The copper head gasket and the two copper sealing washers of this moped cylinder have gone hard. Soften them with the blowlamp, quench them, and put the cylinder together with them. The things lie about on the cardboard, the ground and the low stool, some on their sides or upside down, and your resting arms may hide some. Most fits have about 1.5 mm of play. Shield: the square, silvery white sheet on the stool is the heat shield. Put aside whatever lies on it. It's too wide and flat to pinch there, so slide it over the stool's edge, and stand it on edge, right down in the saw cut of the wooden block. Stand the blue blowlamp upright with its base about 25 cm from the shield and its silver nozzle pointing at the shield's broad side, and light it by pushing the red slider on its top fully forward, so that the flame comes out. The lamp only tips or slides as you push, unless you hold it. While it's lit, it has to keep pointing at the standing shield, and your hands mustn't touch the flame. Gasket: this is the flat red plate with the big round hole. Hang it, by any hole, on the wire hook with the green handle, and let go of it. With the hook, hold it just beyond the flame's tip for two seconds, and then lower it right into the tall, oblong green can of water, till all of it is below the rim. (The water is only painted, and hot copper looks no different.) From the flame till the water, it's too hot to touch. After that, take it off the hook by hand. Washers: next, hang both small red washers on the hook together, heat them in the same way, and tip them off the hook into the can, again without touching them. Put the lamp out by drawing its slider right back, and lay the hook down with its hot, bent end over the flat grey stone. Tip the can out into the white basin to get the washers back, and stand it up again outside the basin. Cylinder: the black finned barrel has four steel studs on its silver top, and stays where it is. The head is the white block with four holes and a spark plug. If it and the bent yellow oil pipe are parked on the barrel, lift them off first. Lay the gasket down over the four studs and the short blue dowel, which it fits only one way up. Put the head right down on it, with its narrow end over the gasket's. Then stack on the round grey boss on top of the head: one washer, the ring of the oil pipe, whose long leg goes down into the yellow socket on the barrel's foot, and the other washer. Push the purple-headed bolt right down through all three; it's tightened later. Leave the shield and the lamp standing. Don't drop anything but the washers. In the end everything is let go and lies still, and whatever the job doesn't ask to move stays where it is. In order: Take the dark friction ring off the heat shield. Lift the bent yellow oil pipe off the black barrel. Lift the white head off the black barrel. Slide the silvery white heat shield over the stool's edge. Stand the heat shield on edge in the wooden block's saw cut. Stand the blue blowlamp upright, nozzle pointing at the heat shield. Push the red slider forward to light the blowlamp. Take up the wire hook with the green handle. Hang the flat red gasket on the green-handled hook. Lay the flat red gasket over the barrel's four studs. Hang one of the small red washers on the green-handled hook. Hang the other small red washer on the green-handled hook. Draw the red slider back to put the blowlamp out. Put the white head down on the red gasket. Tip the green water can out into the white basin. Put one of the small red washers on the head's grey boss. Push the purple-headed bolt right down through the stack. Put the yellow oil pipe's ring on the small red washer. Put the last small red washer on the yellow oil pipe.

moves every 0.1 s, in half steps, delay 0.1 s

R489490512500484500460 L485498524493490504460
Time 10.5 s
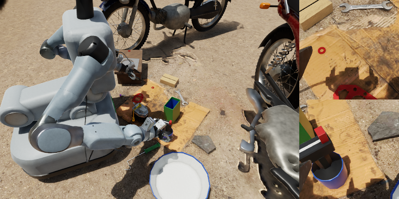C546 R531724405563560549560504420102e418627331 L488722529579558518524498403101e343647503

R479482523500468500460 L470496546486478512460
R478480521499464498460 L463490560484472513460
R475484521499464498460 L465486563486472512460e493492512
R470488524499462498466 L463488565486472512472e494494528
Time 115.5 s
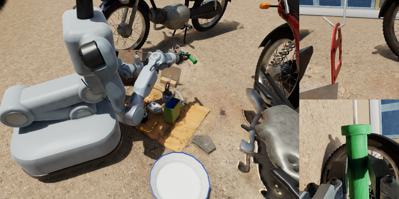C546 R571665516578527557527404509022e476678396 L533677533588493547546492412100e386668542

L475488473499534491500e457446559
L474490471499534491500e465446552
R498516501503498493490 L472494475500534493500
R498532504507498486490 L473492477502534492500
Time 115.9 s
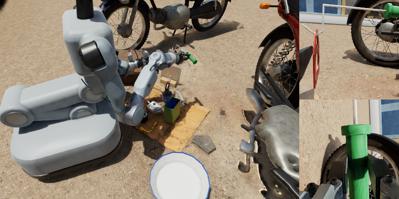C546 R572664516578523558523403508022e474678395 L527674526597487523521489403100e380657555

R496568501508496480490 L474494474502534492500
R495584503508494476490 L474500474500534493500
R496596501506496480490 L475502476500534493500e491460530
R495594503507496481490 L477500477502534492500e493468522
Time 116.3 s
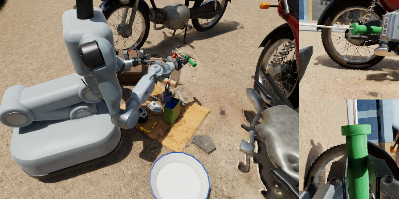C546 R571676517579504561505400500022e468679392 L522672519598480497494488401100e378647564

R497590502505496485490e504498495 L476502482502532492500
R498592501503496491490e516496499 L476502482503534493500
R500582500500498493490 L476502482502532492500
R501576502499500496490 L475504488500530493500e467530453
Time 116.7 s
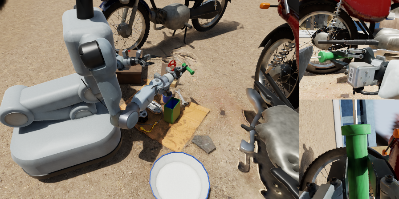C546 R571691517577494563496400496022e468679392 L516671512592474471467490406100e375645565

R499572503 L476510489500530493500
R501568502e519498511 L483508492502528492500
R502544499e526494500 L493508497501516494500e504524481
R501532502 L492510495501518494500e510528479
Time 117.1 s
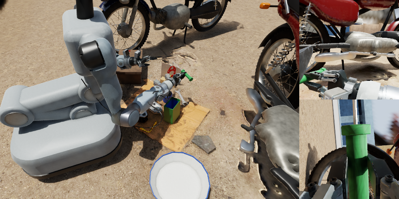C546 R570704518577494563496400496022e469680395 L511673508583470453449492415100e374649560

R501530502 L485514488500528493500
R500526500 L494512499501518494500
R499510503 L496514498501516494500e518532476
Re522494493 L489516490499522496500e519542464
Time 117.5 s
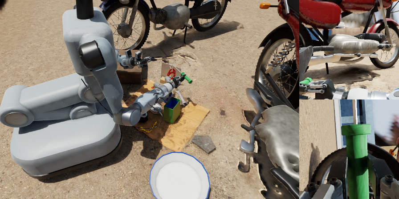C546 R570708517577494563495400497022e471679396 L507675504572466439434495425100e378654558

Re525492491 L498516501499518496500
L504508507501508497500
L501508502501508497500e512528471
L494510494499512496500e515534464
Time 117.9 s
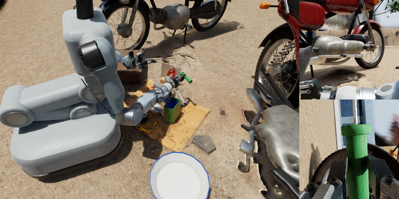C546 R570708518577494563495400496022e473678395 L506677503564465431426496433100e382660554

L498510501499510496500
L498510501501512497500
Re516494492 L498510497499512498500
Re516494492 L502508499499506498500e517516486
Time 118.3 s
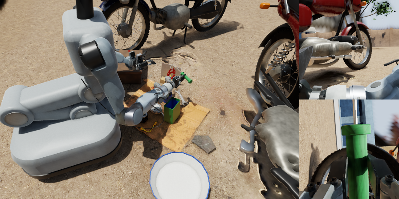C546 R571708518578494563496400496022e474678395 L504679503556463426420498440100e385664550

L504504502e506512487
L503500505
hold
hold
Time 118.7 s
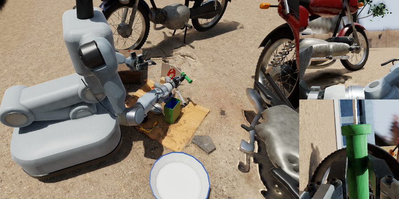C546 R570708518577494563495400496022e475678394 L505679503556462426420498441100e387665549

hold
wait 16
R500488500
R500474500
R499452498
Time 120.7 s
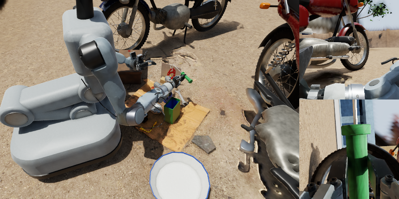C546 R571705518578494563495400496022e476677393 L505679503556462426420498440100e387665549

R497440499
R497424502
R497414502
R498414497501496497490
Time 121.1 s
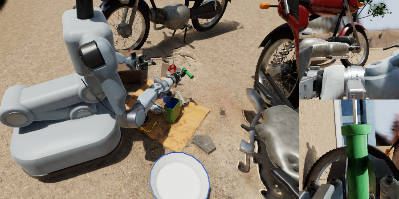C546 R571693518578495563496400497022e478676388 L505679503556462426420498440100e387665549

R499418491501494497490
R502438482498494497490
R503450479499492496490e499490465
R505466478498492497490e493494471
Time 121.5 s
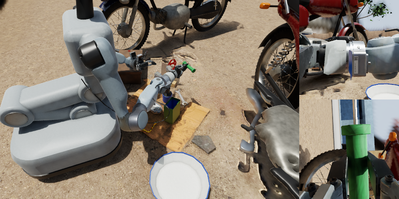C546 R571680515574494567494400498022e480673381 L505679503556462426420498440100e387665549

R505478475498496497490
R506478470498494497490
R505476463495490496490
R511474447494488494490
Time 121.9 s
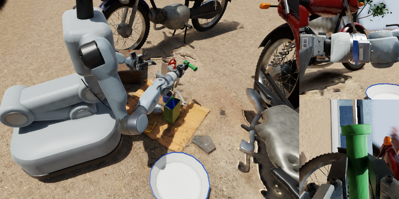C546 R571676509570494571492400500022e481670373 L505679503556462426420498440100e387665549

R510474439494486494490
R514476431494486494490
R512482430494488494490
R511488436494488494490
